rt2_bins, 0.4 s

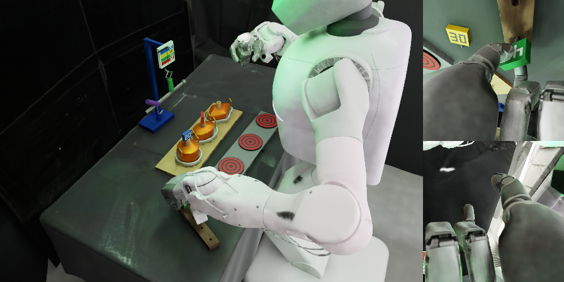R 315 -74 318, -40 90 -16, -92 -39 5, 44, tips -48 -69 200, -45 -124 200, -24 -79 95, -4 -82 90, 15 -87 80. L 332 364 51, 7 -10 -99, 100 6 6, 8, tips -41 87 192, -41 104 192, -25 78 98, -4 80 93, 15 85 83. Camera -16 879 870, 32 -66 -68, -90 -43 -2

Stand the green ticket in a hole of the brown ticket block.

0 128 128 128 128 128 128 125 128 128 128 128 128 128 128 128 128 128 128 128 128 128 128 128 128 122 128 128 128 255 128 128 128 128 128 128 128 128 128 128 128 128 128 128 128
